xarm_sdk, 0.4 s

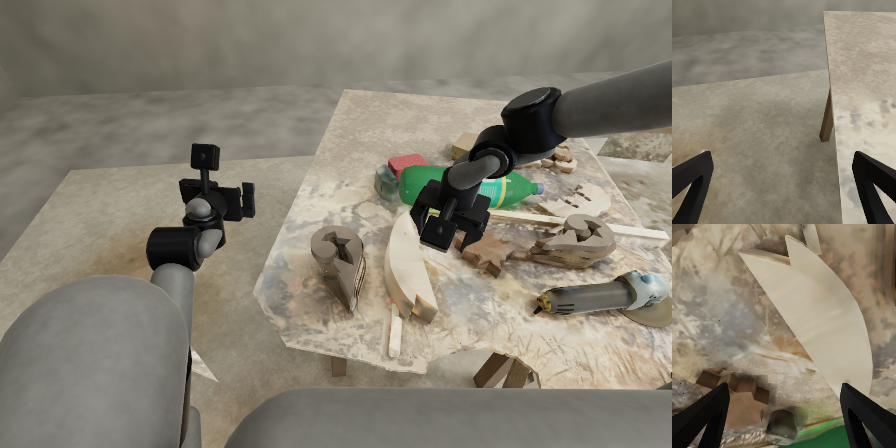R 464 -128 161, 1 0 -100, 49 87 0, 71. L 596 281 164, 95 -8 -31, -8 -100 0, 89. Base. Camera 62 62 598, 70 0 -71, 1 -100 1
right.set_servo_cartesian([464.2, -127.6, 160.8, 179.9, 0.4, 150.9])
right.set_gripper_position(669)
left.set_servo_cartesian([596.5, 280.5, 163.7, -179.5, -71.9, -5.1])
left.set_gripper_position(844)
base.move(0.0, 0.0, 0.0)

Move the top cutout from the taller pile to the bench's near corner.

right.set_servo_cartesian([444.9, -76.2, 162.4, 180.6, 0.2, 160.9])
right.set_gripper_position(684)
left.set_servo_cartesian([596.5, 280.6, 163.6, -179.5, -71.8, -5.0])
